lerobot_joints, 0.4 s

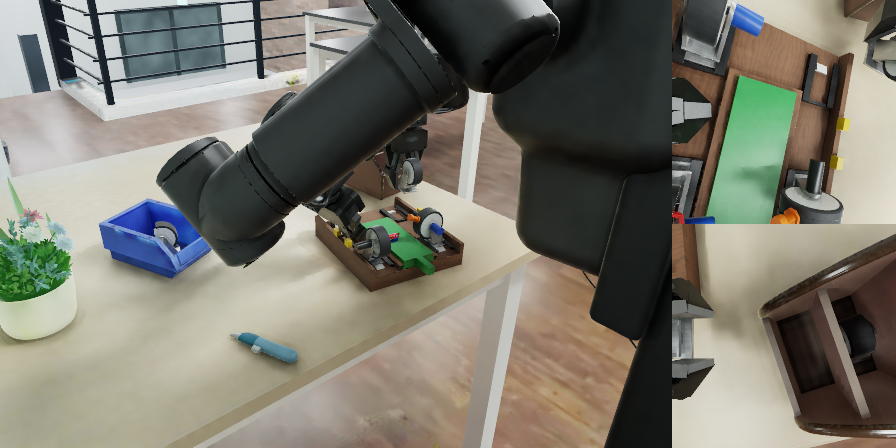R joints -63 -39 78 -82 -151 31 -77, 459 -168 68, 0 0 -100, -27 -96 0, 35. L joints -38 43 -64 -117 12 55 -42, 361 45 45, 4 -50 -86, -100 -7 -1, 0. Camera -322 627 551, 69 -54 -47, -62 -79 0
{"right_j1.pos": -63.4, "right_j2.pos": -39.3, "right_j3.pos": 77.9, "right_j4.pos": -81.8, "right_j5.pos": -150.5, "right_j6.pos": 31.4, "right_j7.pos": -76.9, "right_grip.pos": 33, "left_j1.pos": -38.1, "left_j2.pos": 42.9, "left_j3.pos": -64.0, "left_j4.pos": -116.8, "left_j5.pos": 12.3, "left_j6.pos": 54.7, "left_j7.pos": -41.9, "left_grip.pos": 0}

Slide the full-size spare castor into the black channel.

{"right_j1.pos": -66.6, "right_j2.pos": -33.1, "right_j3.pos": 81.5, "right_j4.pos": -78.5, "right_j5.pos": -152.3, "right_j6.pos": 23.4, "right_j7.pos": -77.1, "right_grip.pos": 0, "left_j1.pos": -37.9, "left_j2.pos": 42.9, "left_j3.pos": -64.2, "left_j4.pos": -116.6, "left_j5.pos": 12.3, "left_j6.pos": 55.0, "left_j7.pos": -41.8, "left_grip.pos": 0}
